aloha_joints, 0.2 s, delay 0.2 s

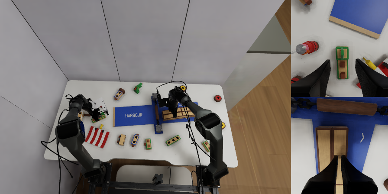R joints 27 124 -94 -2 62 -71, 385 -114 72, 0 0 -100, 99 15 0, 6. L joints 19 110 -66 -17 50 91, 350 358 84, 12 -23 -97, -88 -47 0, 45. Camera -82 42 1089, 48 1 -88, 2 -100 0
[0.337, 1.918, -1.150, -0.305, 0.881, 1.583, 0.45, 0.474, 2.170, -1.632, -0.043, 1.084, -1.237, 0.06]

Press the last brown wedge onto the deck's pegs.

[0.337, 1.918, -1.150, -0.305, 0.881, 1.583, 0.47, 0.473, 2.171, -1.640, -0.049, 1.094, -1.237, 0.05]
